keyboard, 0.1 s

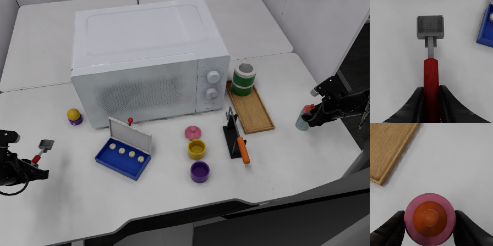R 399 708 562, -32 82 46, 80 -2 59, 46. L -389 646 337, 5 84 53, 99 1 -11, 14. Camera 796, 0 80 59, 100 0 0

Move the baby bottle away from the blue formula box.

R> f2 x7 L> x14
